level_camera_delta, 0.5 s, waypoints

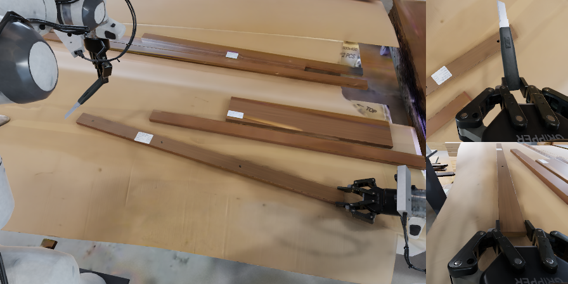R 385 789 346, -84 44 31, 35 0 94, 49. L -392 649 736, -16 98 -12, -61 -1 79, 28. Camera 812, -1 82 58, 100 1 0

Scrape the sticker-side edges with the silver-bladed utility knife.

R500500500500500500460 L477500516503473495472
